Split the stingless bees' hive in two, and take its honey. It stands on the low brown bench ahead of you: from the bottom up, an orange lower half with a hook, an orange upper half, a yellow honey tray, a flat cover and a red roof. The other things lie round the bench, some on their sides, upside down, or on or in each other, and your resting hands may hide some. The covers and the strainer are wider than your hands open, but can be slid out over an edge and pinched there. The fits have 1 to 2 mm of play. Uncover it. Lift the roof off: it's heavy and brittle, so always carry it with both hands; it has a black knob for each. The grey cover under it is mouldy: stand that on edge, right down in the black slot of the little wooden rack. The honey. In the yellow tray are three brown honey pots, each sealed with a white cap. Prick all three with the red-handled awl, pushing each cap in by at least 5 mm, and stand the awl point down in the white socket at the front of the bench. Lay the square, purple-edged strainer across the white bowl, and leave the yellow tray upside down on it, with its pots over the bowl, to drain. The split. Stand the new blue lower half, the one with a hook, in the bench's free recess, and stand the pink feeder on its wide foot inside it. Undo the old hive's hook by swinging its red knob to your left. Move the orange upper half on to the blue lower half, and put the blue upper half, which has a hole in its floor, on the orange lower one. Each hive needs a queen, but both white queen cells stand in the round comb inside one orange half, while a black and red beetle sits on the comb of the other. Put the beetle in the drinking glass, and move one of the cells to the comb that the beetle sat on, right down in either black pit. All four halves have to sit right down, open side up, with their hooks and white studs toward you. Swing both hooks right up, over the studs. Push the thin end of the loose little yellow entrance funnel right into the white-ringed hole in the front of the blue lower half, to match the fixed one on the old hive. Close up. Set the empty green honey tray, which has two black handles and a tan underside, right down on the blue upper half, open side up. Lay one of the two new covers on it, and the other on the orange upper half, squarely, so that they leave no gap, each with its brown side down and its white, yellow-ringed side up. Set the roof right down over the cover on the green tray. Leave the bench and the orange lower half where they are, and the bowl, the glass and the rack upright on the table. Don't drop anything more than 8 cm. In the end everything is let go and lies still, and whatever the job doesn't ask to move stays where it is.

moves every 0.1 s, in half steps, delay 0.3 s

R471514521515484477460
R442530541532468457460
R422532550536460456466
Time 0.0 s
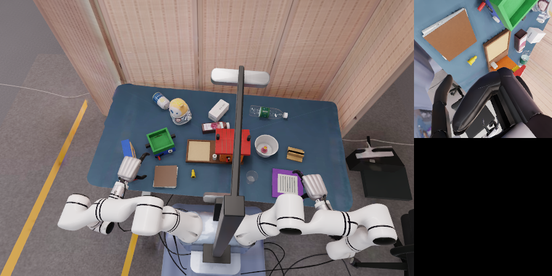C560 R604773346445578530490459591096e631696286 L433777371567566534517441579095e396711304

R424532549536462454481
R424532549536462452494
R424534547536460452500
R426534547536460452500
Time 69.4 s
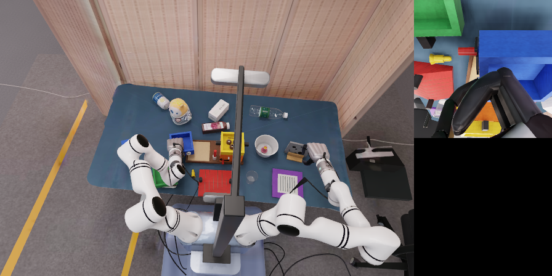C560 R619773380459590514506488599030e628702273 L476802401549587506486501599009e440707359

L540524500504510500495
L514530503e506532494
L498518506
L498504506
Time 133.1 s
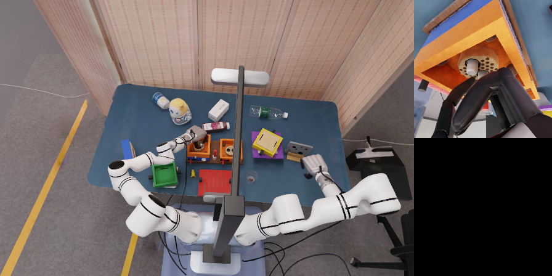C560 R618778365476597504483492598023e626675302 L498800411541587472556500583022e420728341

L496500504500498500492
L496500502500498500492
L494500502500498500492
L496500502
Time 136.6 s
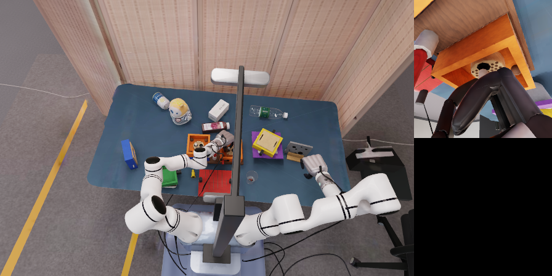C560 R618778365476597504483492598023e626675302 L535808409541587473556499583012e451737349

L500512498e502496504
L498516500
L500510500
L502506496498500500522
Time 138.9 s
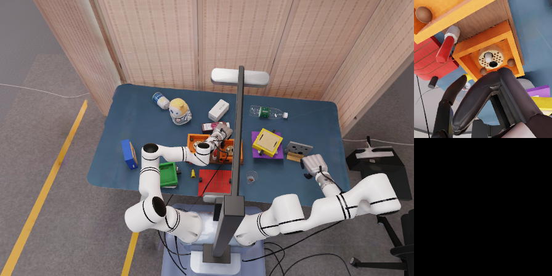C560 R618778365476597504483492598023e626675302 L527791409532593480547503588049e449722358

L381496483504480536500
L379498483504480536500
L379498483506480536500
L379498481506480536500
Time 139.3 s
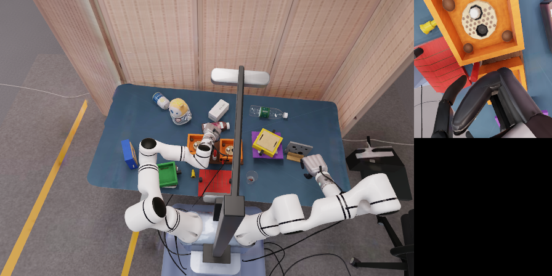C560 R618778365476597504483492598023e626675302 L508787407514598485535509593049e448715359

L379498481504478536500e504490504
L379500483504478536500e504494502
L379504485506480538500
L379510483504478538500
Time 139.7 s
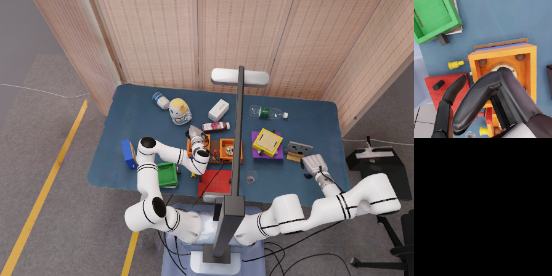C560 R618778365476597504483492598023e626675302 L483787403490599488517513598049e448714360

L381524481504478536500
L383530481504480536500
L383536479502480536500
L385538481504478536500
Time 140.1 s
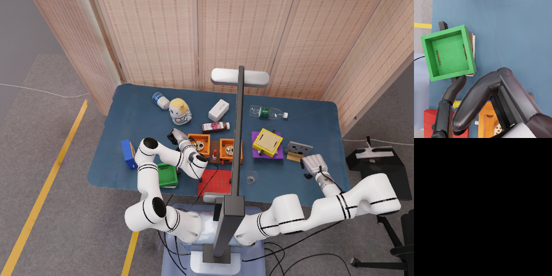C560 R618778365476597504483492598023e626675302 L458789400467594488499512599049e448716359

L385538481504478536500
L385538481504478536500
L403532484503482530500
L423526487503486526500
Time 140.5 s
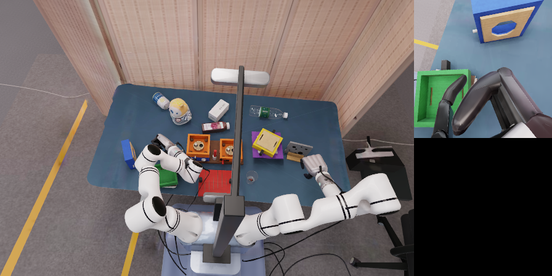C560 R618778365476597504483492598023e626675302 L435796396446583483481507598049e449725356

L450524490501494514500
L469526489
L486516495
L496506498
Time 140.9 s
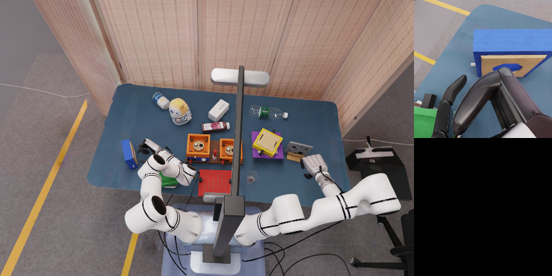C560 R618778365476597504483492598023e626675302 L416802394433571478469500595049e451735351

hold
hold
hold
L492510496
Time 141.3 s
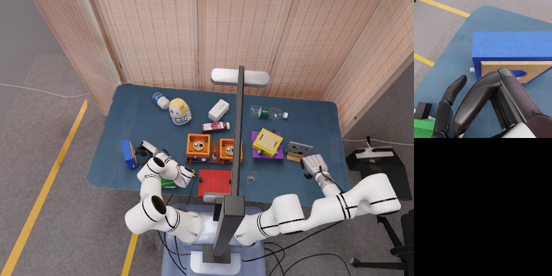C560 R618778365476597504483492598023e626675302 L414804393433571477468500595049e450737350

L486516495
L486518493
L492510496
L494508496
L492508498
L490510496
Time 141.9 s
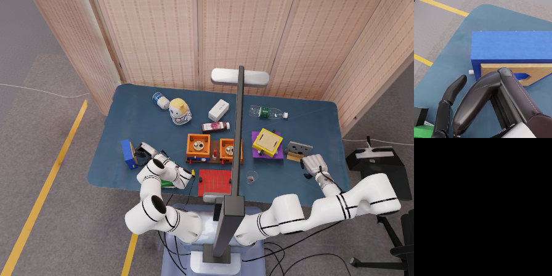C560 R618778365476597504483492598023e626675302 L411807392433571477469500595049e449738348

L490510496
L490510496
L494506498
L498502498500500500460
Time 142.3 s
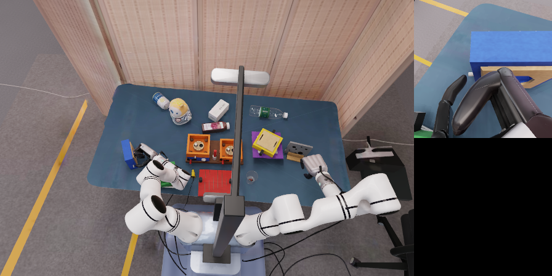C560 R618778365476597504483492598023e626675302 L410809391433571478469500595049e449739347

L500500500500500500460
L500500500500500500471
L500500500500500500474
L500500500500500500474
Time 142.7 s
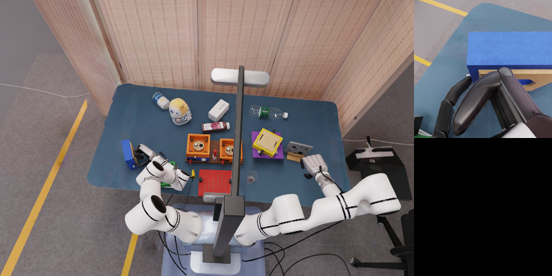C560 R618778365476597504483492598023e626675302 L409810391433571478469500595032e449740347

L500500500500500500474
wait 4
L500480500
L500460500
L496446492504520510490
L497446482507542518490
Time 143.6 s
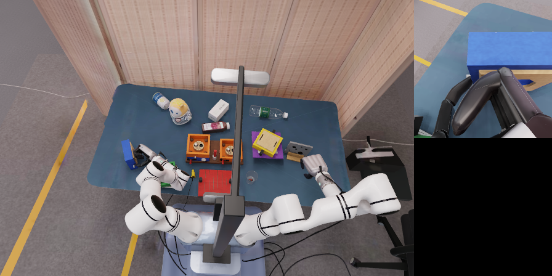C560 R618778365476597504483492598023e626675302 L409809391433571477469501595031e448740347

L492450466503550522490
L491444468505552524490
L489432470509550528490
L491424472511548530490
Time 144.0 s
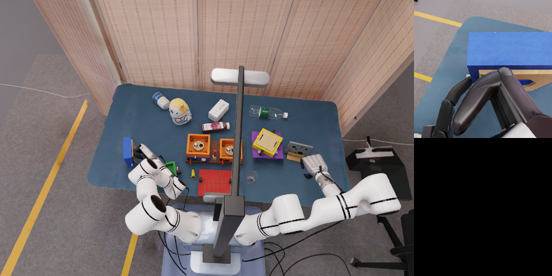C560 R618778365476597504483492598023e626675302 L409800389425566494488496599031e442736348

L493404480513544533490
L493390484514542535490
R452486510486482499511 L489378484517532531490e376456423
R405472520472464495511 L491384488513524529490e416446454
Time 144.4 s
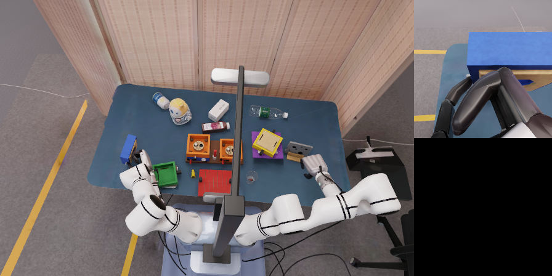C560 R618778365476597504483492598023e625674303 L409787384418550527526491596031e433737343

R383464529472458493506 L520424499509518524490
R387466527474462493500 L542454504507516522490
R389468531480468495500 L585480510509522526490
R391468535486470497500 L615492513511526530490
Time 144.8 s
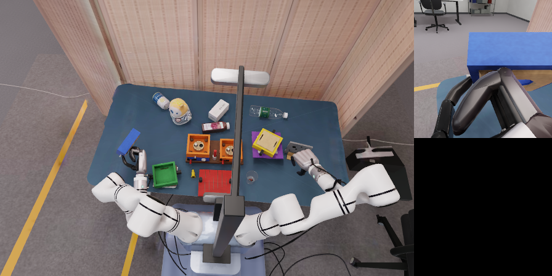C560 R605775367478597488467504594030e620666307 L410765382417527549549492587031e414731331

R388470537488476501500 L631502514511528532490e534542500
R392470541492476496500 L633502514512528534490e528534497
R388470539492478500500 L627502512511528532490
R388470539492480500500 L627500514511528532490
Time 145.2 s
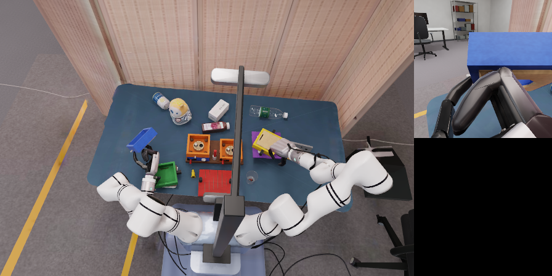C560 R582768374485594470448518583030e612658313 L428760384422505563563499578031e418735333

R392470539492478498500 L629494518512524536490
R388470537492478500500e499550562 L631488520510520536490e523498523
R385470533490482502500 L627476526504514536490e519486529
R388472537492480500500 L620466533502506534490
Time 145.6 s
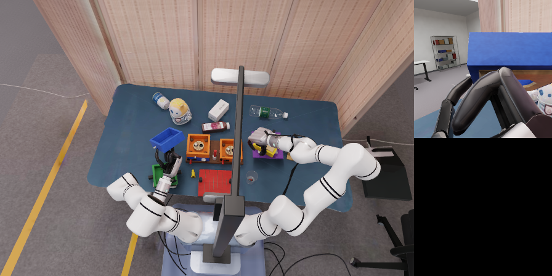C560 R559761383492593464436523573030e608660323 L454760386437481575575512565031e425739335

R388472539498484502500 L596476534499502530490
R388474539502488504500 L575494531497500526490
R392474545508492502500 L546526534494496534490
R394474547512496501500 L528548537492492540490
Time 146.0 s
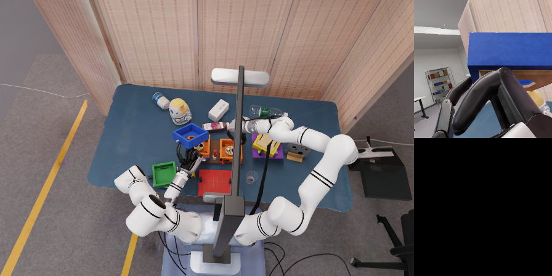C560 R536755392496591459426525563030e603668337 L479756391451462579573531561031e431737342

R412480542512494499500 L511532524495494524490
R429484535510496500500 L506506508
R464514510 L502496502
R488538491
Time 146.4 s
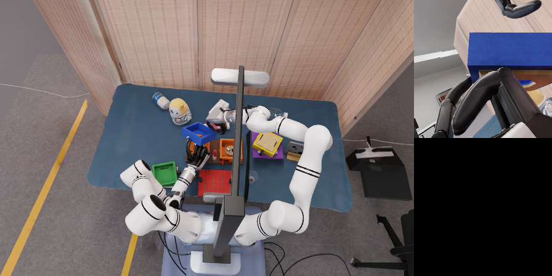C560 R514749402496593464423520561030e589669346 L488762398459454579561551561031e436735346

R504532490 L502496500
R500508498 L502496500
hold
hold
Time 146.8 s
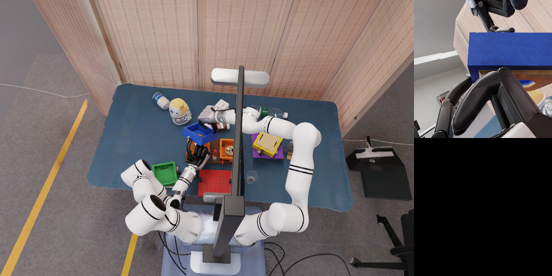C560 R507752404496594467423518561030e582670349 L488762398459454579560552561031e437735347

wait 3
R500512494
R500522490500498500500
R501524488500494498500
R500512494
R502512494
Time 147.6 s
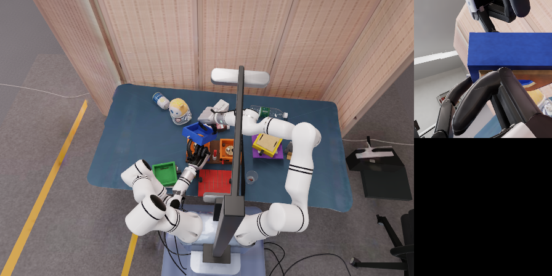C560 R507754403496594467422518560031e581670349 L488762398459454579560551561031e437735347

R500512494
R502514494
R500512494
R500514494
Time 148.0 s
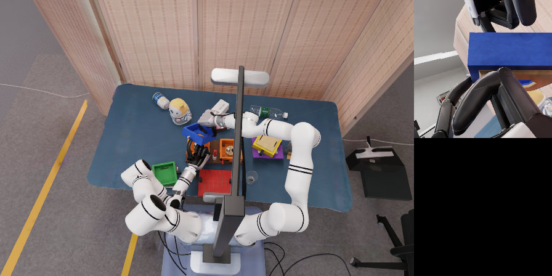C560 R507756402497594467421518559031e581671350 L488762398459454579560551561031e437735347

R500514494
R500510496
R500504498500500498466
R500502498498500500466
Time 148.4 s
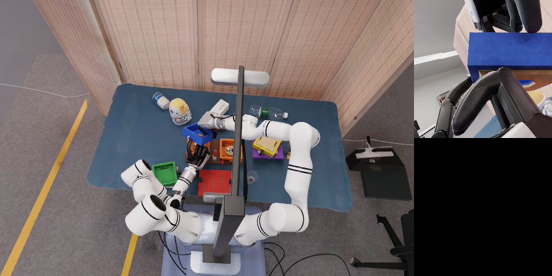C560 R507759401497594467421518559031e580670350 L488762398459454579560551561031e437735347

R502502498500500500493
R502502498500500500495
R502502500500498498495
R500502500498500500495
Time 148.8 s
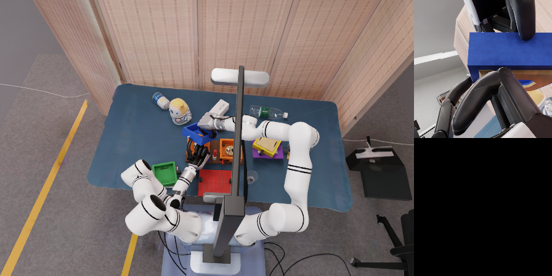C560 R507759401497594467421518559010e580671350 L488762398459454579560551561031e437735347

hold
hold
hold
hold
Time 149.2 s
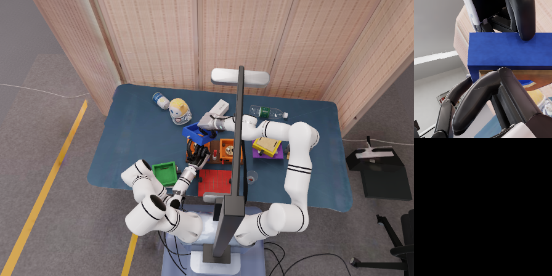C560 R507760401498594467421519558010e580671350 L488762398459454579560551561031e437735347

L500500500500500500523
L500500500500500500523
L500500500500500500515
L500502502500500502505
hold
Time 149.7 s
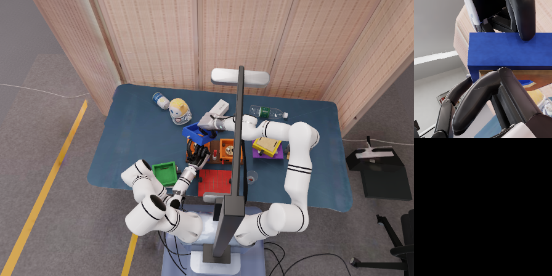C560 R507760400497594466421519559010e580671350 L488762398459454579560551561035e437735347

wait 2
L511516477
L524528453
L490534452493498488500
L448528466491494476500
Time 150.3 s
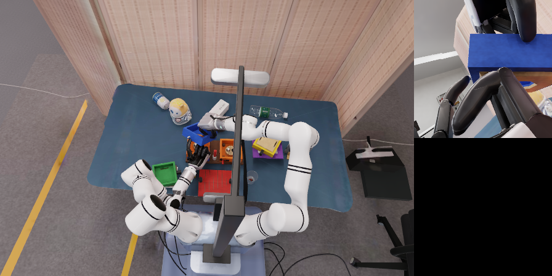C560 R507760400498594466421519558010e580671350 L489762398459453578560551562041e437736346

R534508504516482501495 L411530470489488472500
R568518509530464505495 L398534464487488467500
R601528516536462504495 L390536463487488467500
R603522515534462506495 L390534463489488468500
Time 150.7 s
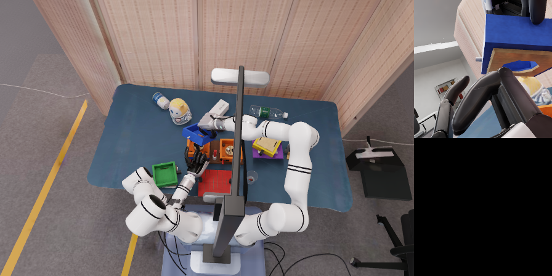C560 R507760401498595469419517557010e582671349 L483768390452462579564547561041e436742340

R611526515532464503495 L390534463489486468500
R617530517534464498495e557534479 L390534463487486467500
R603550513528470501495 L390534463487488467500e443488442
R584566508524472501495 L388532463489488468500e443484440
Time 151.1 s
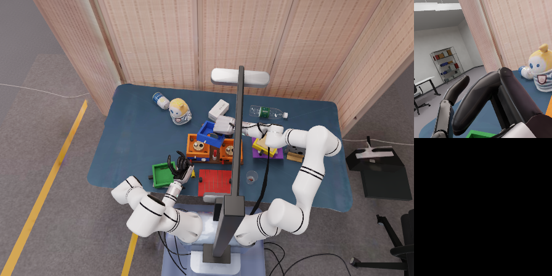C560 R527764404500600494406502535010e597675345 L462775383438485577570535562041e426743331

R554588500522472499495 L386534463487488471500
R538604500522474497495 L390532463487488469500
R514602495514484495495 L435516477493492484500
R504588496508492494495 L478502491
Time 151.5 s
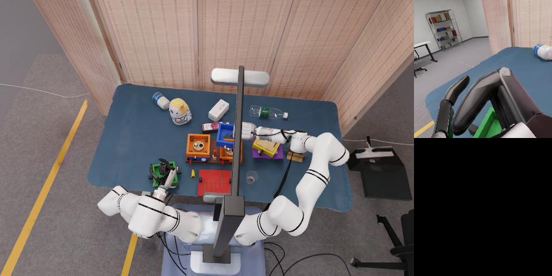C560 R547775409500599517401498513010e606687343 L440783376432511572572521565041e416742321

R496562496 Le493498486
R500546496 Le491498484
R498522496
R500508496
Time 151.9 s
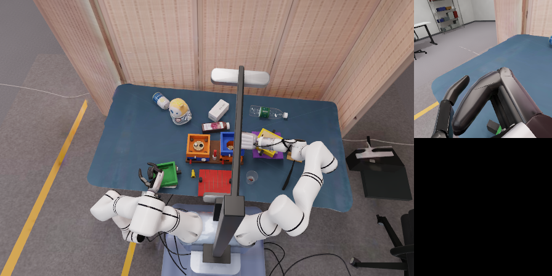C560 R551794409502596527400501503010e606704345 L429786372430522568572517568042e412739316

hold
hold
hold
hold
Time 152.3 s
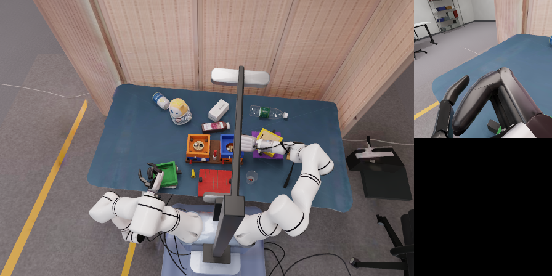C560 R551798409502596527400501502010e605709345 L429786372430522568571517568042e411739315

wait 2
R498506498500502502495
R498510500500504504495
R498508502
R500506502
